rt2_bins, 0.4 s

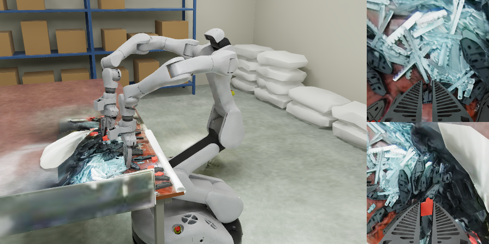R 439 -95 118, 16 11 -98, 57 -82 0, 28. L 371 108 31, 6 0 -100, 9 -100 0, 21. Base. Camera 643 1671 828, -33 -88 -34, -94 35 0

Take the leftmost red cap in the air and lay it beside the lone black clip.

0 128 128 128 128 128 128 205 129 130 147 128 128 128 210 128 128 128
